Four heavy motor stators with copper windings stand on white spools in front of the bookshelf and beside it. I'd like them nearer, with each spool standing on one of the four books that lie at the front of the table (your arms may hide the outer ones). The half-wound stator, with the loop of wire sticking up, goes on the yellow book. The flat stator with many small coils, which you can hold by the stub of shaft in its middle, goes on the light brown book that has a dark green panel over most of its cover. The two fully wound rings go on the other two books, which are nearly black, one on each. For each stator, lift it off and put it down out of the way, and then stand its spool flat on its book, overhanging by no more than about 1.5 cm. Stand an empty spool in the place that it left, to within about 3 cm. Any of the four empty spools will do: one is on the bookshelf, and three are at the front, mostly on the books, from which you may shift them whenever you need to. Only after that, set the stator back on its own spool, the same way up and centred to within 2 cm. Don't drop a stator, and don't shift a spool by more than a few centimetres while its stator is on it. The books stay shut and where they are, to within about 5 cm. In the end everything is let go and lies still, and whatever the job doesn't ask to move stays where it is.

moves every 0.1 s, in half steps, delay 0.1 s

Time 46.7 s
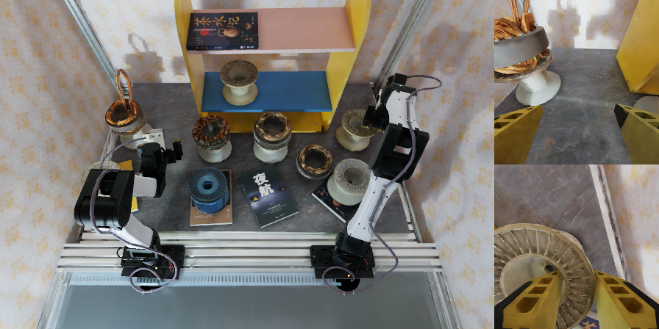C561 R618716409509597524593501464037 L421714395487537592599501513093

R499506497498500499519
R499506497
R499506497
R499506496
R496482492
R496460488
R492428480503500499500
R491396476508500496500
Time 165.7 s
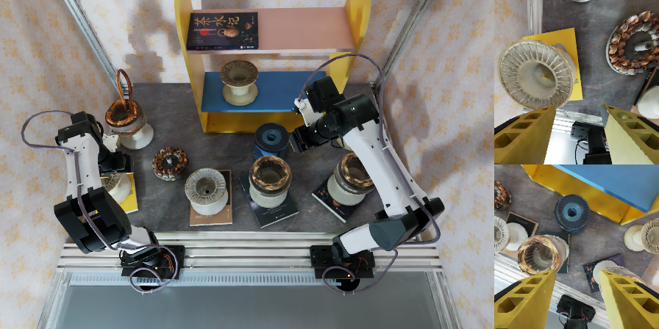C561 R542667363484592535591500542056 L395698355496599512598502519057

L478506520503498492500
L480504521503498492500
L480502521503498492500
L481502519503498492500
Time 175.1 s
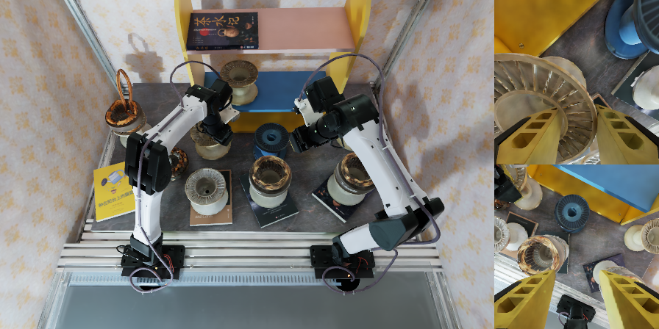C561 R542667363484592535591500542056 L477706390512599511579497439037

L506574502496500507490
L506568502496500507490
L505560504496500507490
L506556502496500507490
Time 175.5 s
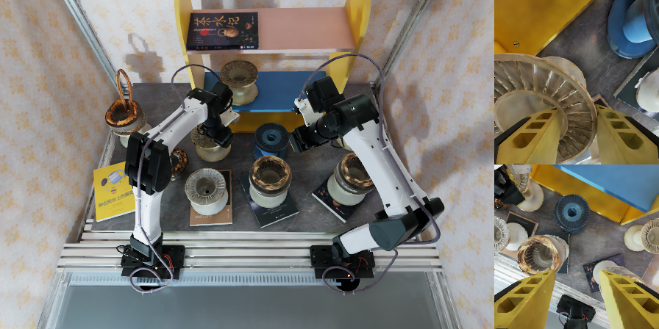C561 R542667363484592535591500542056 L477708390512599511579497439037

L504556501496500507490
L504556499496500507490
L504556499495500509490
L503548499495500509490
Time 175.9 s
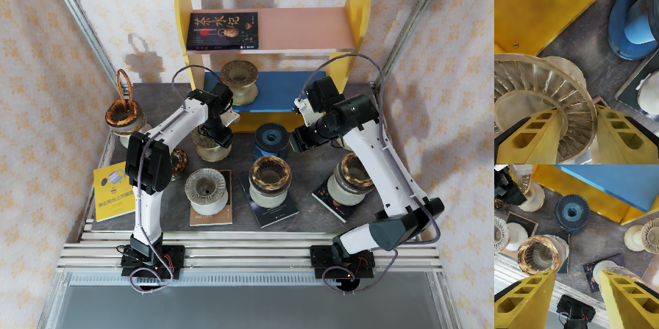C561 R542667363484592535591500542056 L477712390512599509579496439037

L502528501498500506490
L497508501
L495496503
L495494503
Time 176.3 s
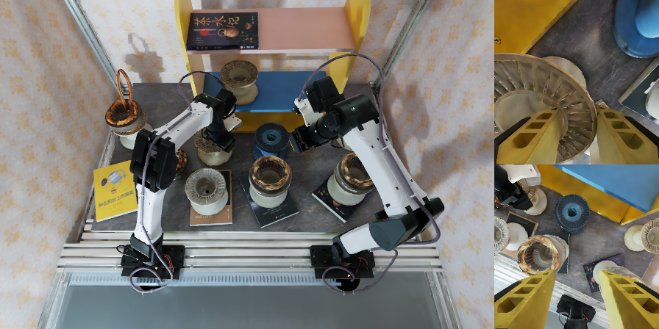C561 R542667363484592535591500542056 L478716390509599508579497439037

L496494501
L498494499
L498494499
L498494499
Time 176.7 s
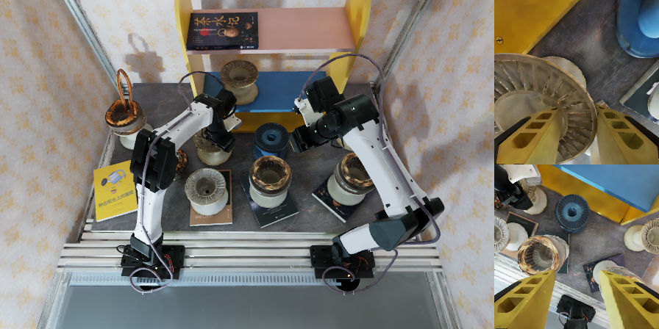C561 R542667363484592535591500542056 L477716391509599508579498439037

L498494499
L498494499
L498494499
L498500499
L498506499
L501506498500500500520
L501504498500500500520
L499504497500500500518
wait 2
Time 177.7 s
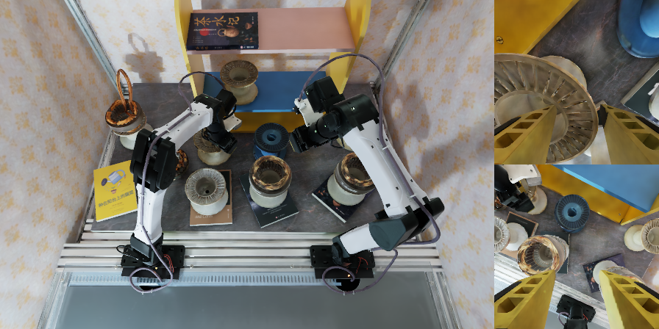C561 R542667363484592535591500542056 L477717391508599508580498439055

hold
L499474497
L497446495
L496412492506500494500
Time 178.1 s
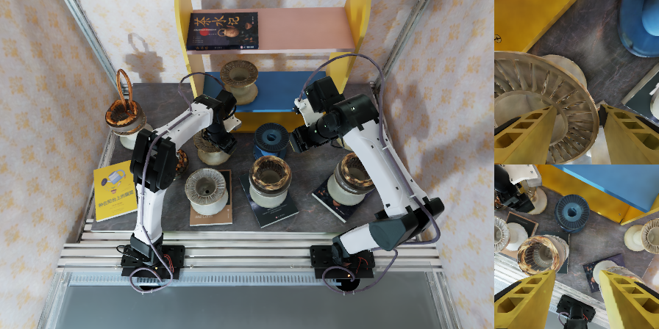C561 R542667363484592535591500542056 L477717390508599508580498439055

L494380492514500490500
L482378485512496489500
L470388481510494491500
L446422478502486494500
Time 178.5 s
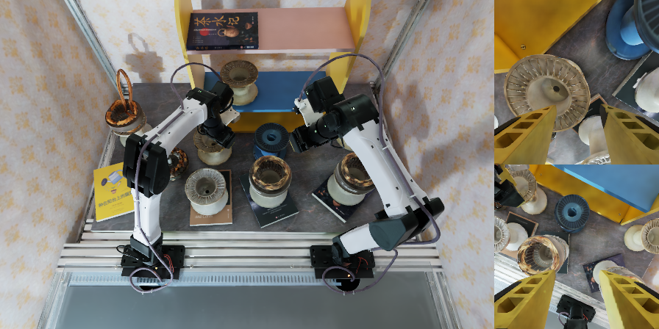C561 R542667363484592535591500542056 L477701390513598516579500439055

L422450476494478498500
L421470477492478499500
L416496474489474502475
L415514471487474502475
